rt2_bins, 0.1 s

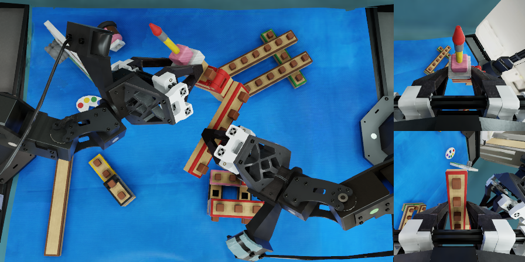R -57 -20 254, 48 69 -54, 19 52 83, 31. L 51 28 291, 63 -70 -33, -47 -69 56, 37. Camera -163 15 770, 23 -1 -97, 0 -100 1

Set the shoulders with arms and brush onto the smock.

0 127 128 130 128 129 128 255 128 128 128 128 127 128 23
